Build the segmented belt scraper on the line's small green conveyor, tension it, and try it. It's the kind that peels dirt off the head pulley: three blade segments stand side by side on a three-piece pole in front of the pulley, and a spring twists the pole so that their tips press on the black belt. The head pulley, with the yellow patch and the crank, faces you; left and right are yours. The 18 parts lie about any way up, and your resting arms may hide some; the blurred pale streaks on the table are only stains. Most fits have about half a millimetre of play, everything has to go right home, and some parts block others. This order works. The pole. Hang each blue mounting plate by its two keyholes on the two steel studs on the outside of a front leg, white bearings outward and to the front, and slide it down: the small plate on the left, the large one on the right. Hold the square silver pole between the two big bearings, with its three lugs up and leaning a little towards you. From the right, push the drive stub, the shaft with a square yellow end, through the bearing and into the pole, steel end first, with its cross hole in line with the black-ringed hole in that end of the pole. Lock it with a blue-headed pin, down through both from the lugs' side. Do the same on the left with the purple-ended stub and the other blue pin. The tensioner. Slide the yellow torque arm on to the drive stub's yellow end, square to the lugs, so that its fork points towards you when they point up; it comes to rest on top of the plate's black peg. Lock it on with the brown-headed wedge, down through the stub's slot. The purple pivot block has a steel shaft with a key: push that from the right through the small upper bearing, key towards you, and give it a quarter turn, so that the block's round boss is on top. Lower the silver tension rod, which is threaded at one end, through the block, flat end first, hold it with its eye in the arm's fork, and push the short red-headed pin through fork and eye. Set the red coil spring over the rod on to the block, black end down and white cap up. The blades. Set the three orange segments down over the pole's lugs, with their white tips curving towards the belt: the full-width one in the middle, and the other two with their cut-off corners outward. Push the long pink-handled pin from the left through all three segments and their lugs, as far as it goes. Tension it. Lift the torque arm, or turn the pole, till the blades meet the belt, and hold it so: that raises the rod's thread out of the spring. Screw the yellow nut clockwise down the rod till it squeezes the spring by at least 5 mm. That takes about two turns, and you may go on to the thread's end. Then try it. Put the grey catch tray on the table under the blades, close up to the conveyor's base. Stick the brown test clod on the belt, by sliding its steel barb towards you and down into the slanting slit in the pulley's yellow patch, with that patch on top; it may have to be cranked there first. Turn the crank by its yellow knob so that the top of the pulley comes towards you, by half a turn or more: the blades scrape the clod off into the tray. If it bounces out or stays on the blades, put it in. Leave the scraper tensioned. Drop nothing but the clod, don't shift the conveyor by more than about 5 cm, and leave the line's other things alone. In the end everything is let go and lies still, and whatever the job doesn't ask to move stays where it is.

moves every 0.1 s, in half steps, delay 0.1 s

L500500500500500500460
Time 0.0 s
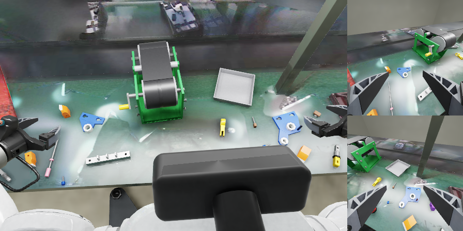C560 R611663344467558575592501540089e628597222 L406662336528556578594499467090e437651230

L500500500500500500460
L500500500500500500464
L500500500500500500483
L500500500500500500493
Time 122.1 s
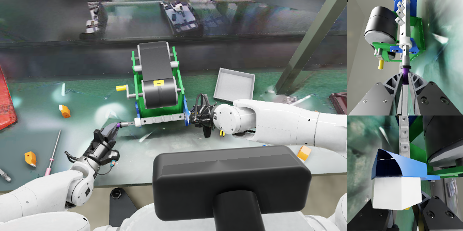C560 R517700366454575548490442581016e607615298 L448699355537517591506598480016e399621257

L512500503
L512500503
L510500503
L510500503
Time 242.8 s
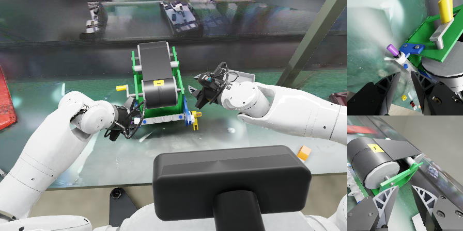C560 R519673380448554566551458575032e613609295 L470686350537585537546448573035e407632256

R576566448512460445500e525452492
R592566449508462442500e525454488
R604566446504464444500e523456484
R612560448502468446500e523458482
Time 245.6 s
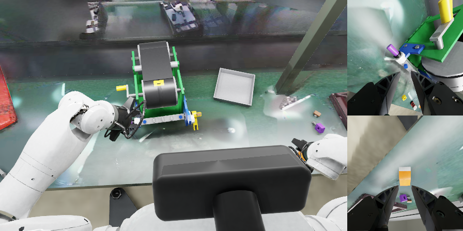C560 R621705331530587540421500561032e630583274 L470686350537585537546448573035e407632256

R496520496500500498523
R494538494500500498523
R494538494498498500513
R498528502
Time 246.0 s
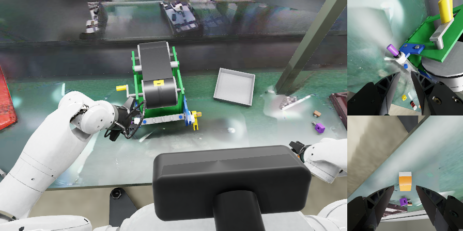C560 R620709330531587540421500561054e629585278 L470686350537585537546448573035e407632256

R502524504
R502520506
R502516504
R502512506
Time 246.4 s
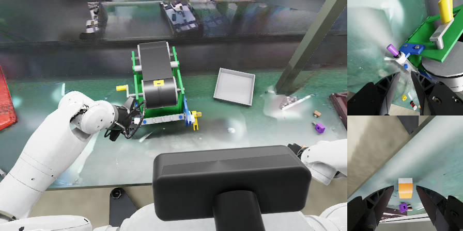C560 R620714330530587539421500561054e627587282 L470686350537585537546448573035e407632256

R504510506
R503510508
R504510506
R504510506
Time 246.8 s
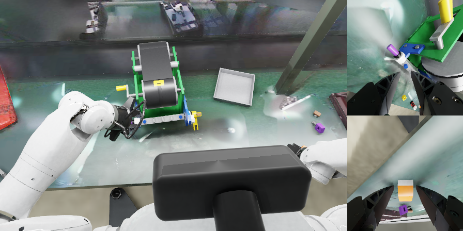C560 R621716331530587539421500561054e626589283 L470686350537585537546448573035e407632256

R502506506
R500502504
hold
hold
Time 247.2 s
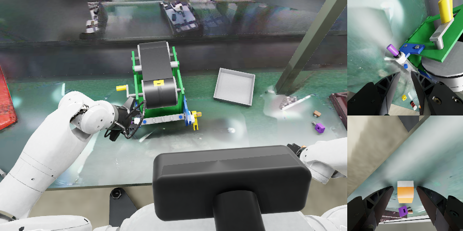C560 R621717332530587539421500561054e625589284 L470686350537585537546448573035e407632256

hold
R500500502502500500460
R500500502502500500460
R500500500500500500460
R500500500500500498469
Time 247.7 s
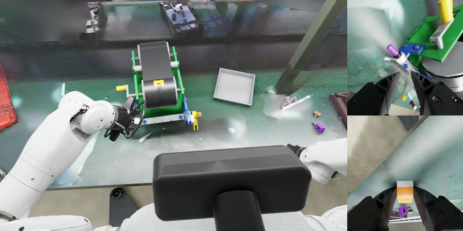C560 R621717332530586540421499561031e625589284 L470686350537585537546448573035e407632256

R500500500500500498469
R498500500500500500469
hold
hold
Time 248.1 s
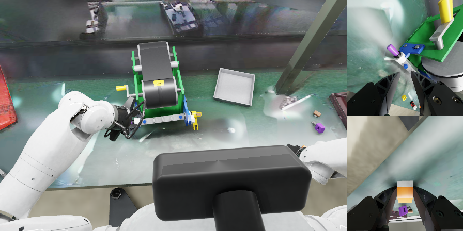C560 R621717332531586540421500561031e625589284 L470686350537585537546448573035e407632256

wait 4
R500480500
R502460500
R504450500
R502452498
R502472498
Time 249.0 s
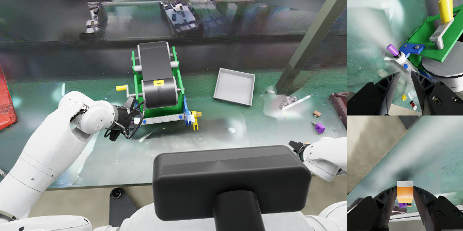C560 R621709332531586540421500561031e628585279 L470686350537585537546448573035e407632256

R502492498
R502500496
hold
hold
R504500498
R504500498
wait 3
R479500488500504506490e505506488
R422494468502514524490e516518453
